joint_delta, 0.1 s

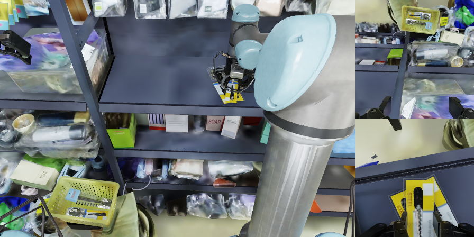R joints 89 -70 99 -124 -92 11, 610 -212 319, 8 -4 -100, 21 98 -2, 42. L joints 73 -127 113 -104 -82 -15, 372 383 617, 48 0 -87, 1 100 0, 87. Camera -112 -6 958, 67 0 -75, 0 -100 0

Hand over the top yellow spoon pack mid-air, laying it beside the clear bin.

R500495497508500500460 L485496508493508489484
